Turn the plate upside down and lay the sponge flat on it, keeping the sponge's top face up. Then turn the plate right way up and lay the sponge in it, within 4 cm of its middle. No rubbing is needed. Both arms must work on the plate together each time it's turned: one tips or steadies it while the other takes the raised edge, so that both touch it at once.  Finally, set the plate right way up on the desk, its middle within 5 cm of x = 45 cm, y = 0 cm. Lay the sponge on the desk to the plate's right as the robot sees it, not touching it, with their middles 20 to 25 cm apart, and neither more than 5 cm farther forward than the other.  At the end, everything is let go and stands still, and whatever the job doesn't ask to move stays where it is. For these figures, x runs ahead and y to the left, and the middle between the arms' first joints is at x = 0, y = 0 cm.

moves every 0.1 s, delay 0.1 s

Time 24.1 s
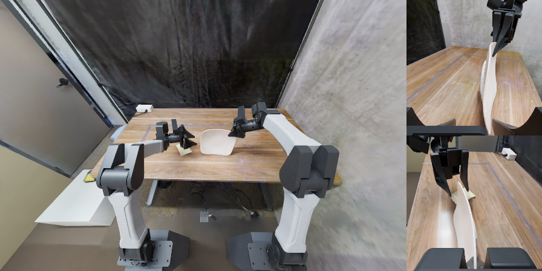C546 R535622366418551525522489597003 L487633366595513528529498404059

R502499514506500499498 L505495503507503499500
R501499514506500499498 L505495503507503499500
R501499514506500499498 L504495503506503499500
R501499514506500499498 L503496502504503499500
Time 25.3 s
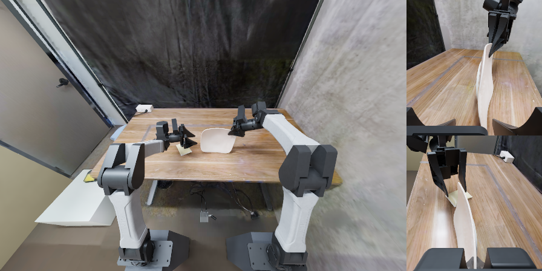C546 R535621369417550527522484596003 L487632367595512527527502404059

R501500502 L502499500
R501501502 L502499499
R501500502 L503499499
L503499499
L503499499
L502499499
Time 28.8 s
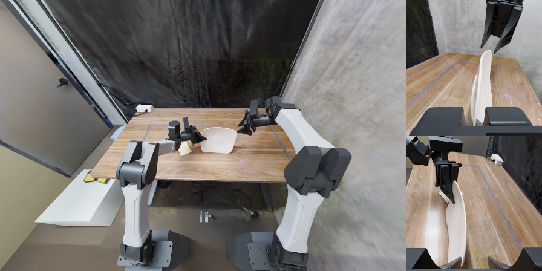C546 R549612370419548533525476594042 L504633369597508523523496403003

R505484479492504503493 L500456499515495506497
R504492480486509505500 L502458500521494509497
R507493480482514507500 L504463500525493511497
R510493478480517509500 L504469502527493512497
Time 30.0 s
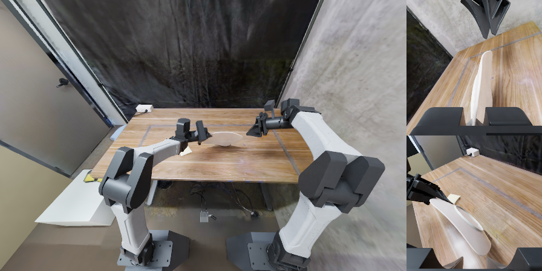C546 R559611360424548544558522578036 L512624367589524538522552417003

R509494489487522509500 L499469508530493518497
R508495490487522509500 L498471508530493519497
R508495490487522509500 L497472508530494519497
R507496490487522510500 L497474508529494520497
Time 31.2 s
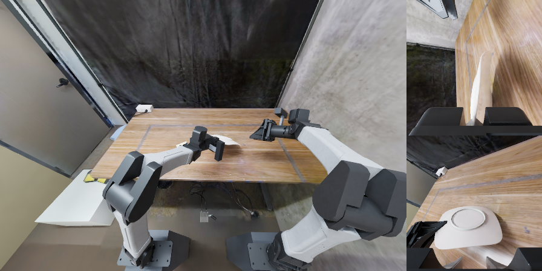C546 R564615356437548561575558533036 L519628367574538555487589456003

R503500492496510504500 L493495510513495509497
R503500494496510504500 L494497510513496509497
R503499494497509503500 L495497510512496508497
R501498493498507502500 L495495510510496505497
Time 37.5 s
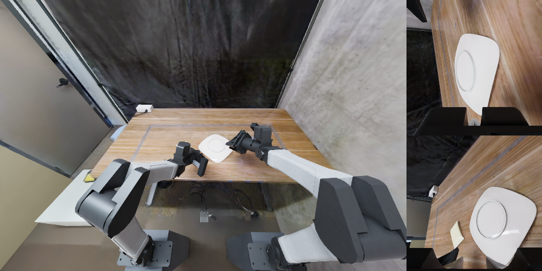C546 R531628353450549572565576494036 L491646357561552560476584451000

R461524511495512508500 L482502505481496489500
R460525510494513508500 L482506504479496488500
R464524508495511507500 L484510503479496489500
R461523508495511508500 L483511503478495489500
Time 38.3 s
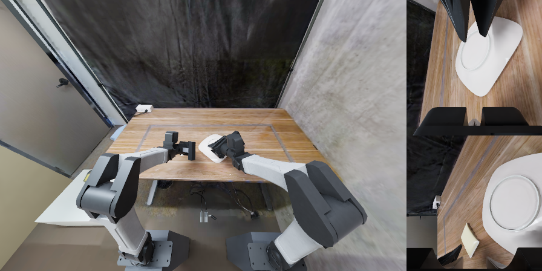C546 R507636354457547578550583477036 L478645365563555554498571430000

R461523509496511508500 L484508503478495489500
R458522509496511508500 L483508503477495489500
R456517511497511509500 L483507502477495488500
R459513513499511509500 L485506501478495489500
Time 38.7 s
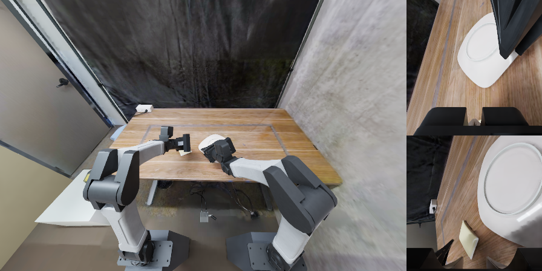C546 R496644353462549578543584468036 L472646370565557550508561421000

R458516512498512510500 L484506500476493488500
R458520511497513511500 L484507500475493487500
R467518509497510509500 L489506497478494489500
R470519507497511509500 L488507496477493488500
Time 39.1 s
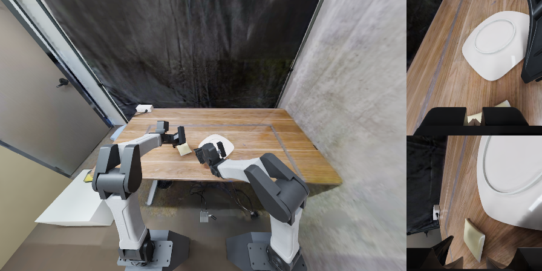C546 R484648355466548581532587462036 L466646375567558546519547414000

R474518507497511509500 L489507495475493488500
R478515508498510508500 L492505496478494489500
R479517505498508507500 L491505495477492489500
R482518504498508507500 L491505492475491488500
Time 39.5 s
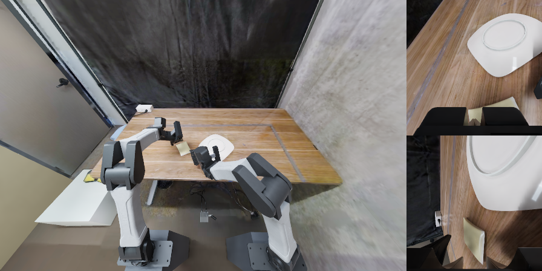C546 R478651356471547583521588457036 L462648378568560542528532410000

R485516505499506505500 L494504492478493490500
R486516505499503503500 L494506491480494491500
R487515505 L495508489482495492500
R486514506 L496508491483495492500
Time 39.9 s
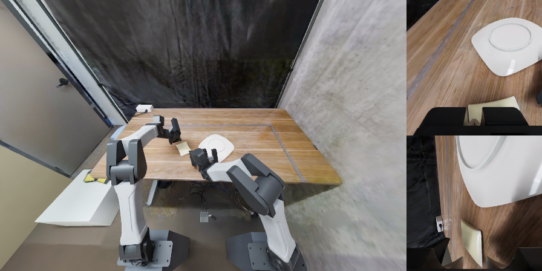C546 R477654357474547584515588455036 L460649380569561538535518408000

R487513504 L497506491486496493500
R487514504 L498505491489497494500
R487515504 L498504491492498495500
R487516505 L499505493493499496500
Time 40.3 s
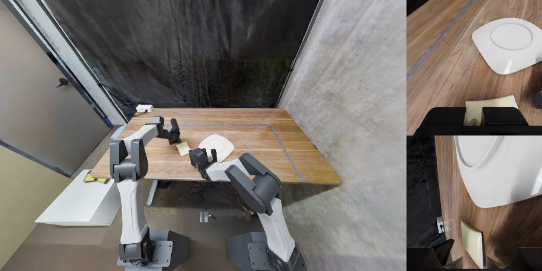C546 R476655358475547585514588455036 L459652379570562536538509408000

R487517503 L498506494494499496500
R489516502 L498505494494499496500
R489514501 L498502495495499496500
R490512501 L498499495495499497500
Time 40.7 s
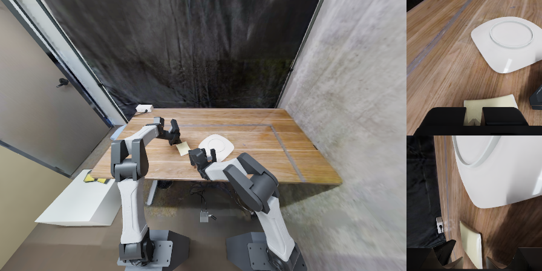C546 R475656359475547585514588455036 L459654379571562535538508408000

R490512501 L498499495496499497500
R489512501 L498499495495499497500
R490512501 L498499495495499497500
R490512501 L498499495496499497500
R490512501 L498498495496499497500
R490512501 L498498495496499497500
R490512501 L499498495495499497500
R491511499 L498498495496499497500
R494508498 L498498495496499497500
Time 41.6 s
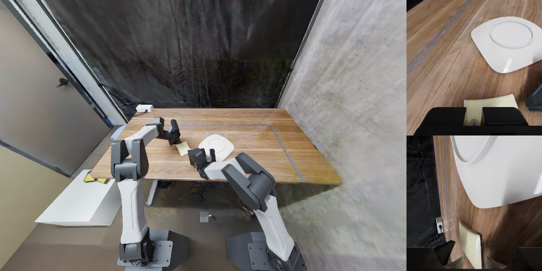C546 R474657360474547585514588455036 L459654379571562535538508408000

R495504498 L498498495496499497500
R495504498 L498498495495499497500
R495504498 L498498495496499497500
R495504498 L499498496496499497500
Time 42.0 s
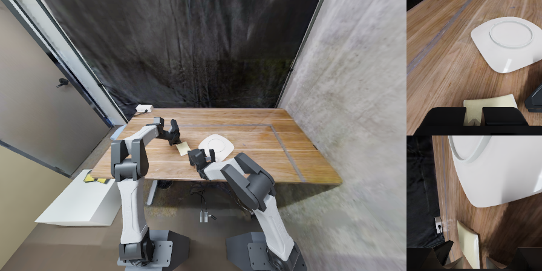C546 R474658359474547585514588455036 L459654379571562534538507408000

R495504498 L499499496496499497500
R496504499 L500499496496499497500
R498504499 L500499496496499497500
R500504499 L500499496496499498500
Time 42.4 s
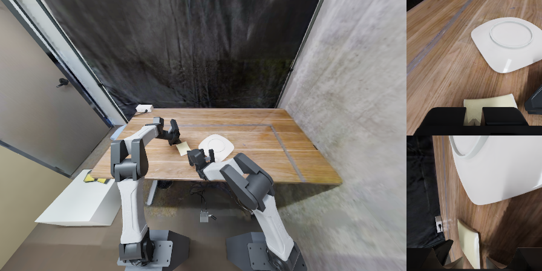C546 R472658359474546585514589456036 L459654379571561534539507408000

R500504499 L499499496496499498500
R500504499 L499499496496499498500
R500504499 L499499496496499498500
R500504499 L499499497497499498500
R500504499 L499499497497499498500
R500504499 L499499497497499498500
R500504499 L500499497497499498500
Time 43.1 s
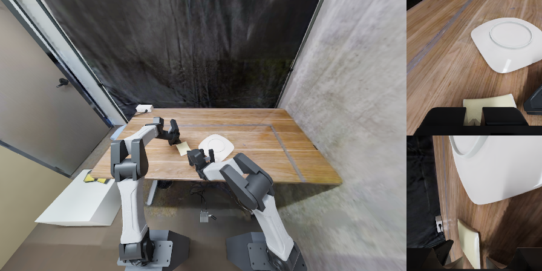C546 R472658359474546585514589456036 L459654379571562534539506408000

R500503500 L498506501496499498500
R500502501500501500500 L497512505495499497500
R499501502 L496516507495499497500
R498500502500499500500 L496517505494499497500
R497500502 L498517501496499498500
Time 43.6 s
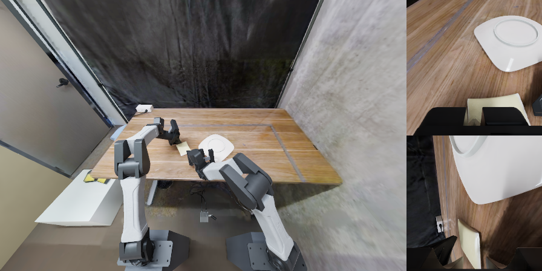C546 R472658360474546585513589456036 L458658381571561533540504408000

R497500503 L500516499
R497500504 L500512498
R497500505500498500500 L500513497
R498501506 L501511498500500499500
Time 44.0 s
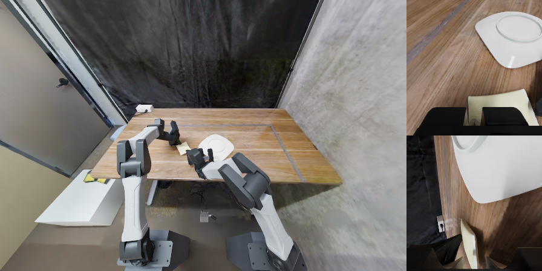C546 R471657361473545585512589457036 L457661382572562533540502408000

R498501507 L501508499
R498500511500498500500 L502505500501500499500
R498499513501498500500 L502502500
R498501513 L502503500
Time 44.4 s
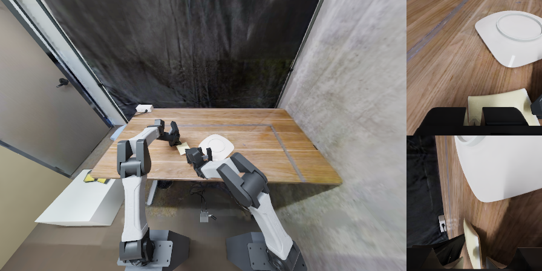C546 R468657363473543586511590458036 L458661382572562533540502408000

R499504514 L502502500
R499506516498498498500 L502503500
R500507517496498496500 L502503500
R500507517496498496500 L502503500
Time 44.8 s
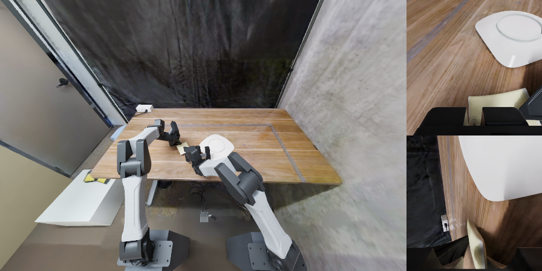C546 R466657368472541587510591460036 L458661382572561533540502408000

R501507516496498495500 L502503499
R501508513496498495490 L501503499
R502510510496498495490 L501505498
R503509505497498496487 L501503497499500499500
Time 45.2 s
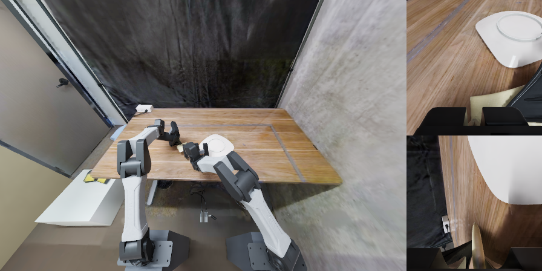C546 R463656373472542587509591459025 L458661382572561533540503408000

R503507502498499497493 L500501497
R506506498497499496489 L500486496
R508504496497498496500 L499472494500500499500
R508504495496498496500 L499464494501500499500
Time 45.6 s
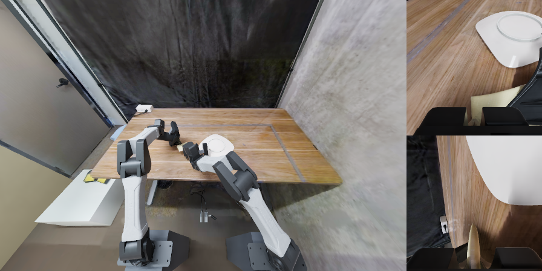C546 R463658373472543586510590458010 L458661382572561533540503408000

R508493495498498497500 L499458481
R508482495499498498500 L498451470501501500500
R515471496498494498500 L490440469501499501500
R522460496497490497500 L482435476503498503500
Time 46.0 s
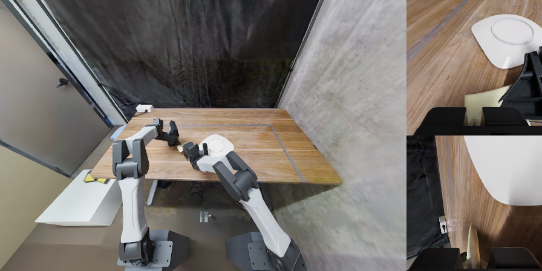C546 R463658373472544586511590458008 L457656377572562532540500408000

R533454497497485497500 L494440482503496504500
R542452500497483497500 L508447480501495504500
R542459498497483497500 L519456481499495504500
R541470493496481495500 L531465481498495503500
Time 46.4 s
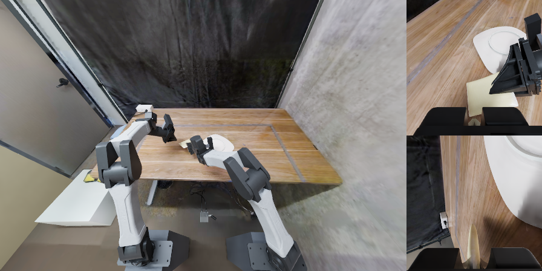C546 R471648375465546582515589456008 L455640373569562537544505410000

R539479487495479494500 L539471484497494503500
R537484482494479494500 L538475486498493503500
R540481483495479494500 L538475493500492503500
R542476485496479494500 L536474497502491503500
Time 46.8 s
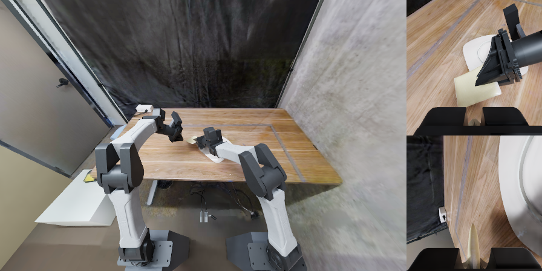C546 R483643377456550574524586456008 L468635368568565534545500411000

R542472486497479495500 L535474500503491503500
R543474487498478495500 L537477500503491503500
R543475488499478496500 L539479500503491503500
R540476487500478496500 L536479501504491503500
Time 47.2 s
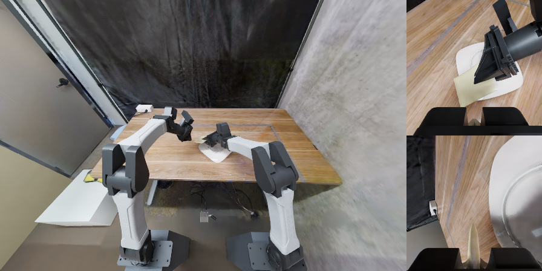C546 R497643377448557564534582454008 L481633367564568535549498413000

R541477486499478496500 L535482503504490502500
R540479485498477495500 L532484505505490502500
R537484484498478496500 L528486507506490502500
R534495483496480496500 L524488508506491502500
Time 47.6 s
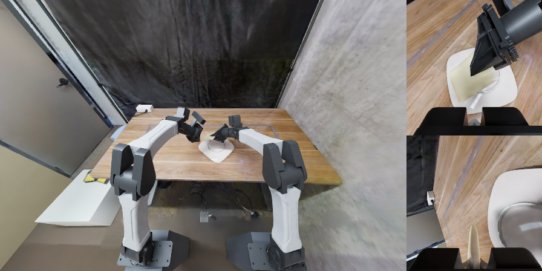C546 R510635379440558555544581462008 L493634365560571536553498415000

R529509480494483496500 L520491509505492501500
R523516479492486496500 L515493509505493501500
R519514480492488497500 L513494510504494500500
R515507484495490499500 L510495510504495500500
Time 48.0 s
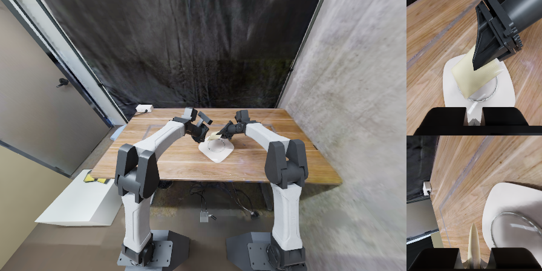C546 R518635378436562547552579466008 L500634364557572539557499418000

R514502488497493500500 L509497510504496500500
R514501490498495501500 L508499510504497500500
R514502492499496501500 L509499509504498500500
R514503494499497501500 L509500509504498500500
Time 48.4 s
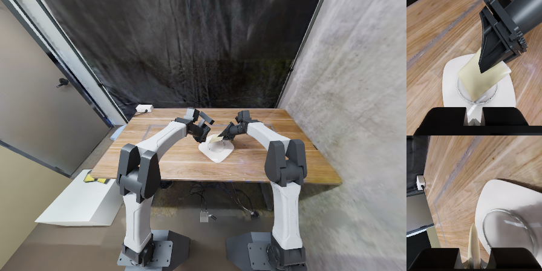C546 R521637376435563542554577467008 L501634365556572540559499419000

R514504494 L509500508504498500500
R512504494 L508499508504498500500
R510504493498498501500 L506498507504498500500
R508503493498498501500 L505498507504498500500
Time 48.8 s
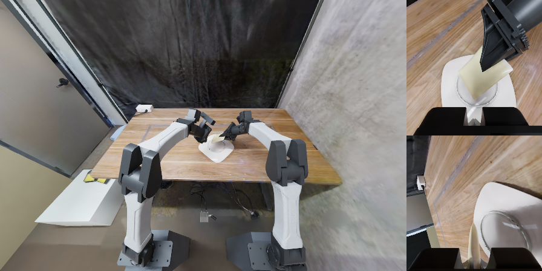C546 R523637376435563542554578468008 L503635365556572541559500419000

R506503492498498501500 L504498507503499500500
R506503492498498501500 L504499506503499500500
R506503492498498501500 L504499505503499500500
R506503492498498501500 L504498505503499500500
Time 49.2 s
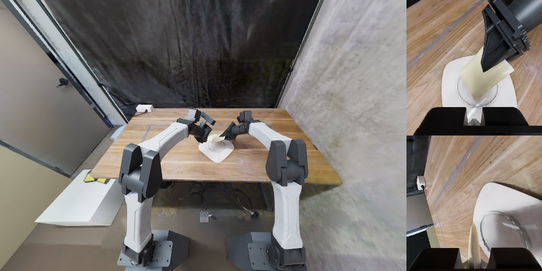C546 R523637376435563542554578468008 L503635366556572542560500420000

R506503492498498501500 L504498505503499500500
R506503493498498501500 L503498505503499500500
R505503494 L504498505503499500500
R503502495 L504498505503499500500
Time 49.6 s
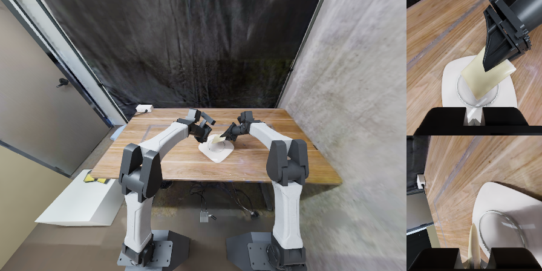C546 R524638376434563541554578468008 L503635366556572542560500420000

R500501496 L504498505503499500500
R499501496 L503498505503499500500
R499501496 L503498505503499500500
R500501496 L503499504
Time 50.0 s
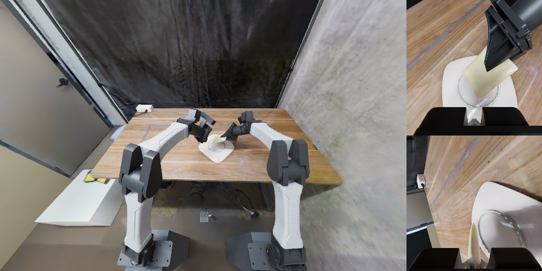C546 R525638375433563541554578469008 L503635366556571542560501420000

R500501496 L503499503
R499501497 L502499503
R500501497 L502499502
R500501497 L502500502
R500501497 L502500503
R500501497 L502499503
R500501497 L502500502
R500501497 L502500502
R500500498 L502500502
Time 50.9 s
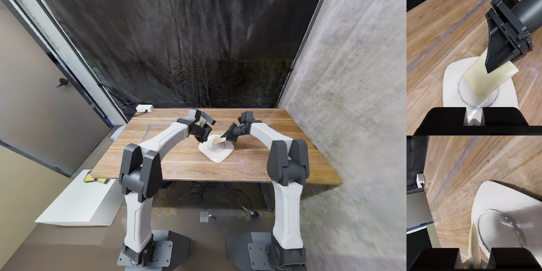C546 R525638375433563540554578468008 L504635366556571543560501420000

L502500502
L502500502
R500498500 L502500502
R500498500
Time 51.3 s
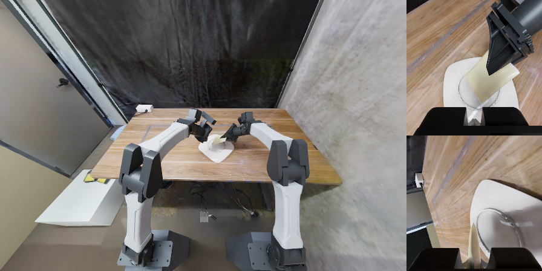C546 R525638374433563539554578467008 L504634367556571544560502420000

R500498500
R500498500
R500498500
R494505502502499500500 L497504498498500501500
R489511503504498500500 L494506496496499501500
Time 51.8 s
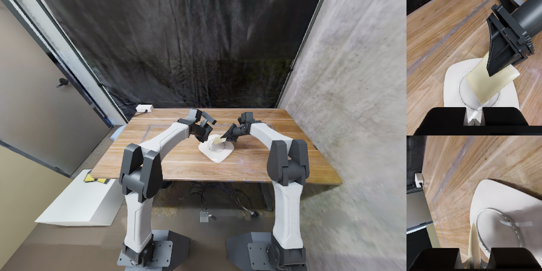C546 R525639374433563539554577467008 L504634367556570544560503420000

R490518504504498500500 L495505497497500501500
R492523506505499501500 L497503498498500501500
R491519509505499501511 L499501498499500500500
R490516511504500501511 L500499500500500500500
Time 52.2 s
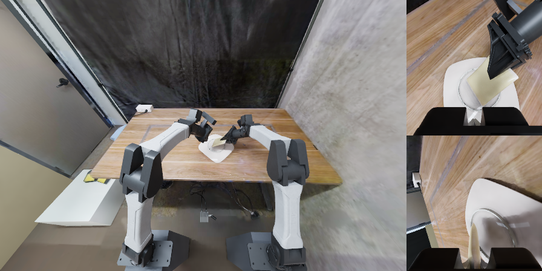C546 R525643373433563539554577467010 L504635367555571544560502420000

R490512510503500500516
R490508508503500500509
R499494505505500500512 L498500499
R508482502507500500505 L497501498498500500500
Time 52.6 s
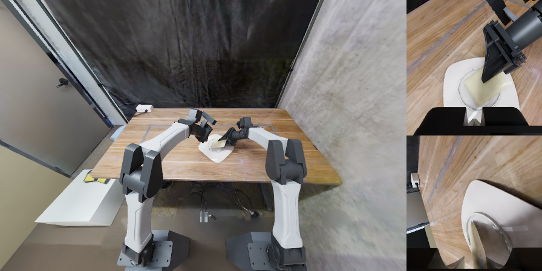C546 R525647374433563540554578468031 L504635367555571544560502420000

R516482495506500500500 L500504500
R521480491506500500500 L504506502499500500500
R528476489506500500500 L508509506
R530474488507500500500 L512508510502500500500
